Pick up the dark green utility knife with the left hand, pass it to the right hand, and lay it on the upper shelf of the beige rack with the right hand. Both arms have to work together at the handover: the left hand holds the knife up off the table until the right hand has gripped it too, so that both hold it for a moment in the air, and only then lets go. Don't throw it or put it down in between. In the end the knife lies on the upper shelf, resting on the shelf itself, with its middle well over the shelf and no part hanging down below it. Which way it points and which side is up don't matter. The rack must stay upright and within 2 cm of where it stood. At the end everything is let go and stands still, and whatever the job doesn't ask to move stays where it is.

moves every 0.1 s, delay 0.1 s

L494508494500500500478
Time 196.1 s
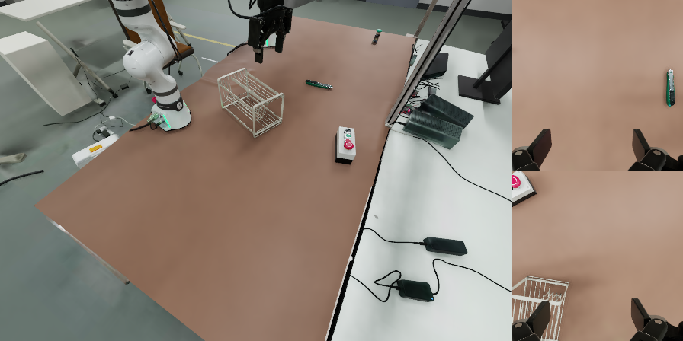C553 R508571404495600497436494423088e411520466 L647565631499600496450496413089e547521693

L489515489500500499478
L480527479499499498481
L475533476499499497490
L470542472499499497500
L469546469499498497500
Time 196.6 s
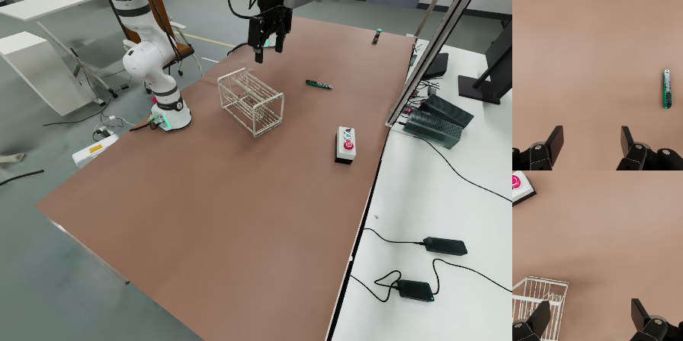C553 R508571404495600497436494423088e411520466 L636578621502600496451497413066e540520694

L468547468499498497500
L468546468499499497500
L469546470499499497500
L470548470499498497500
L471548470499498496500
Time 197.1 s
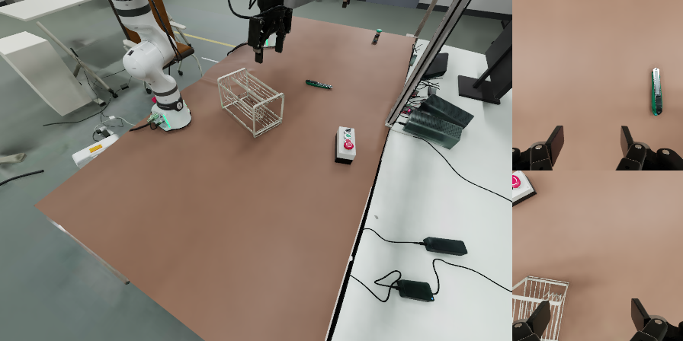C553 R508571404495600497436494423088e411520466 L618606602507600494453498412066e534519693

L471548469499498496500
L471548469499499497500
L472549470499499497500
L473549470499498497500
L472549470500498497500
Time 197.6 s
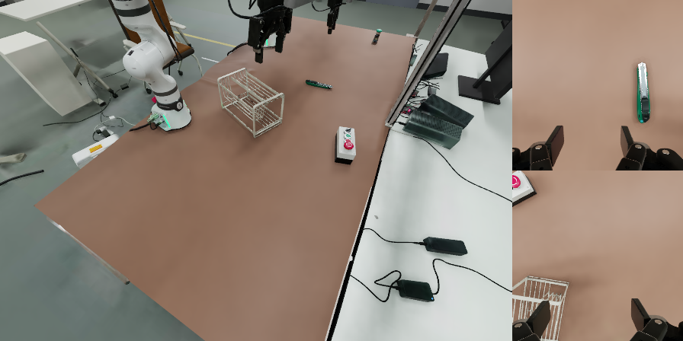C553 R508571404495600497436494423088e411520466 L603629588511599493455499411066e537521687

L473549470500499497500
L474549470499499496500
L474549471499498497500
L474548472499498497500
L479540475
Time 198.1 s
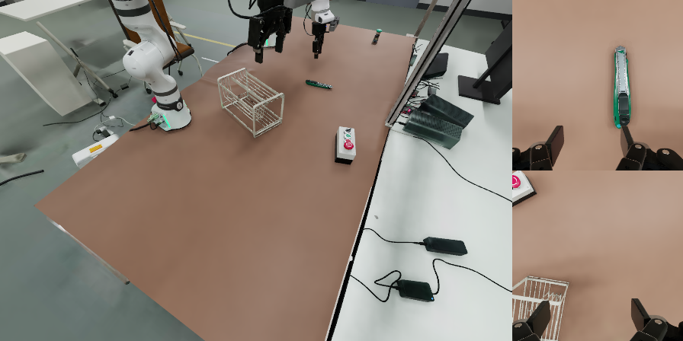C553 R508571404495600497436494423088e411520466 L588654573516598493457500410066e545526675

L484534478
L491522486
L494515490
L498506496
L500501498
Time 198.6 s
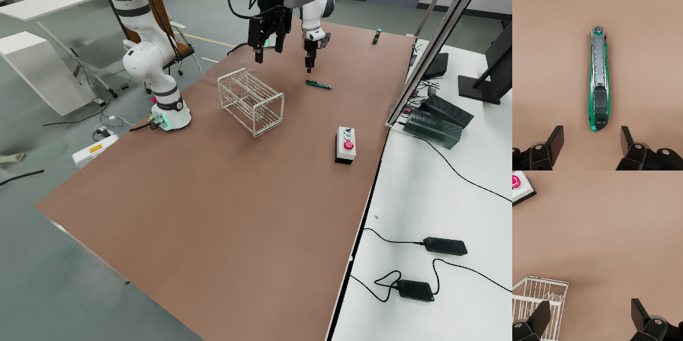C553 R508571404495600497436494423088e411520466 L582666566517598492457500410066e550532666

hold
hold
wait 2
L502510498
L504519495
L508531491
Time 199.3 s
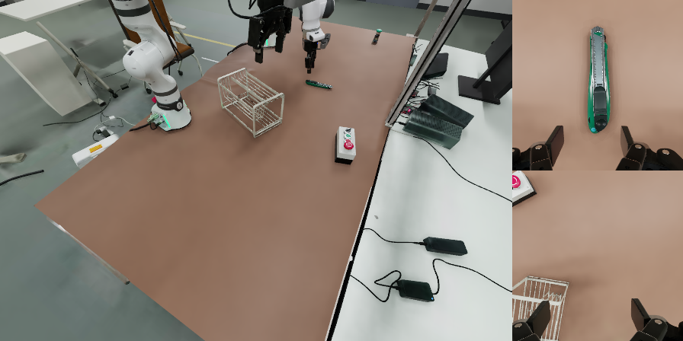C553 R508571404495600497436494423088e411520466 L583669566517598493457500410066e552535664

L510536490
L510530492
L507524494
L505514496
L504512497
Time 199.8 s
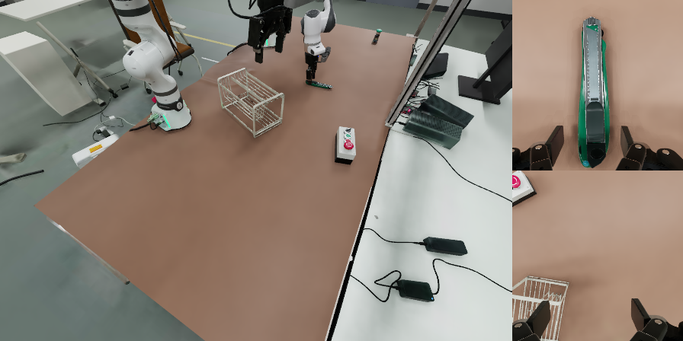C553 R508571404495600497436494423088e411520466 L587683563517598492457500410066e557543656

L502506497
L501502498
hold
hold
hold
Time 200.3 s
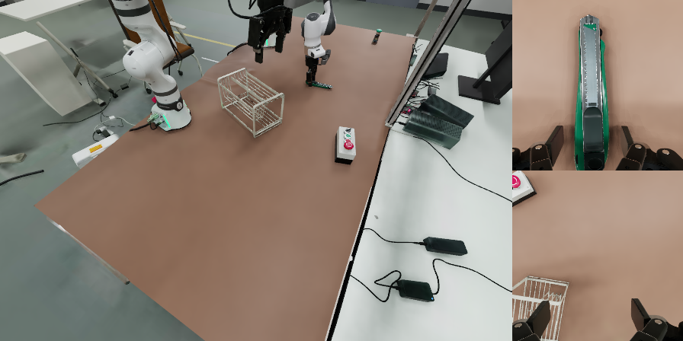C553 R508571404495600497436494423088e410519467 L587685562517598492457500410066e558544655

hold
R503503509500496498474 L501499500500499500460
R505506518501492497474 L500500500500499500460
R508511533502486494476 L500500500500500500460
R509513540502483493486 L500500500500500500460
R512517548502480491495 L500500501500500500460
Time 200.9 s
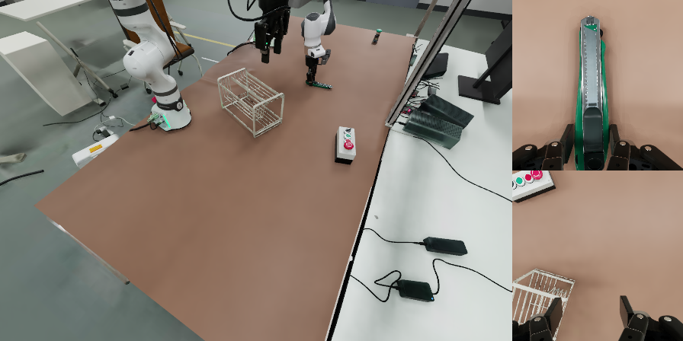C553 R512576418503600499455501410062e403518470 L587685562517598492458500409038e557544655

R514520553502477490500 L500499501500500500463
R515521555503476489500 L500489500500501500463
R514520555503476490500 L500479500500501500463
R514519555503476490500 L498464499500509500490
R515519555503476490500 L495457499500518500490
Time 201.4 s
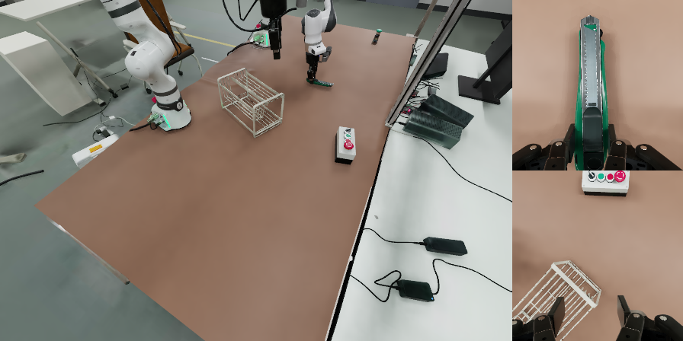C553 R520584444518598508496509400062e394517475 L587677562518598491452501412037e556540659

R515520555503477490500 L492455498500526501490
R515519555504477490500 L491456499501532501490
R516519555504476490500 L487457496500533502490
R516519554503476490500 L486457494500533502490
R517520555503476490500 L481459492500534501490
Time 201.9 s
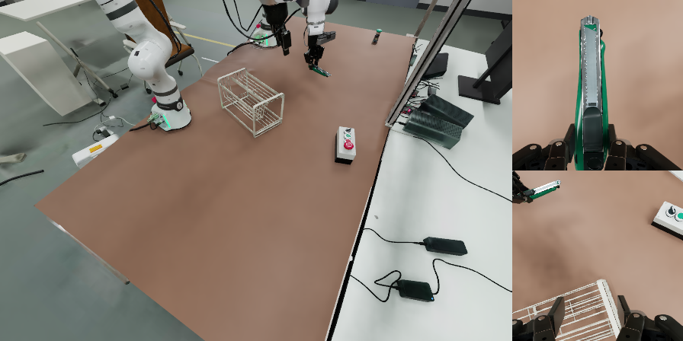C553 R528595474528593524541511410062e392517476 L582654559510598483412501452037e553531670

R518520556504476490500 L479461490500533501490
R518520554504476490500 L474464487500533501490
R518520553503476490500 L473465486501533501490
R518520552503478490500 L470470484501533501490
R519519550504479491500 L469472483500532502490
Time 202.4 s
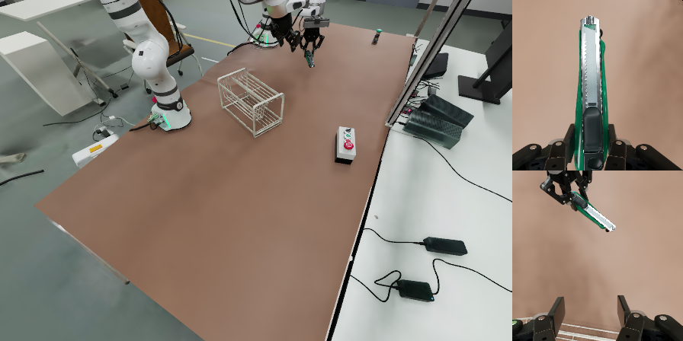C553 R536606503529586542578504437062e401518476 L569636553499598482401501513037e551528675

R517516541503485494500 L473480485500527502490
R516513534502491496500 L478486487500522502490
R511508523500496497500 L484491490500515501490
R507506516 L489494492500510500490
R504502505 L496497496500505500490
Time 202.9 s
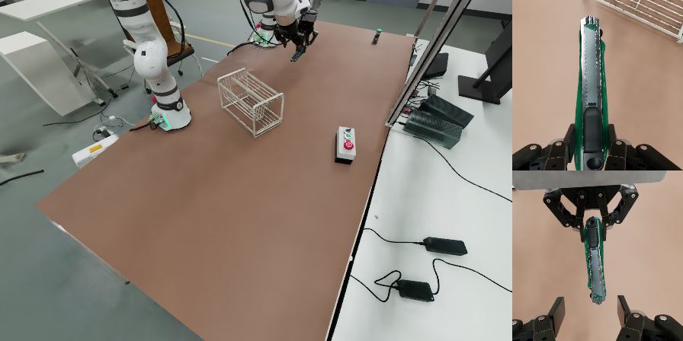C553 R542612519527583548587500451062e411519479 L558629547491598483412500548037e552529673

R503500502 L499499498
hold
hold
L499499499
L499499499
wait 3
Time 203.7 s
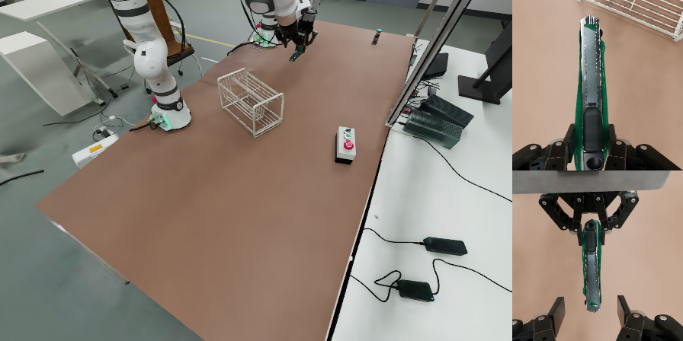C553 R543612519527583548587500451062e413520480 L558629547490598484413500549037e553530672

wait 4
R502507504
R505514509
R508524515
R510527517
R509522514
